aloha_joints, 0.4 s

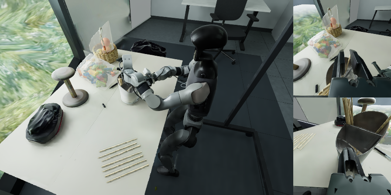R joints -25 -27 28 -19 35 31 -4, 346 1 118, 76 61 -23, 62 -78 0, 0. L joints -71 31 -28 19 -37 41 -35, 419 -29 230, 49 -81 -31, -87 -49 -9, 13. Camera 77 655 757, 21 -66 -72, -95 -30 0
[-1.243, 0.537, -0.482, 0.330, -0.647, 0.711, -0.612, 0.16, -0.432, -0.477, 0.494, -0.331, 0.619, 0.544, -0.062, 0.00]

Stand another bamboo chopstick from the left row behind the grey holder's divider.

[-1.241, 0.826, -0.537, 0.095, -0.605, 0.750, -0.807, 0.17, -0.427, -0.477, 0.496, -0.325, 0.624, 0.561, -0.069, 0.00]
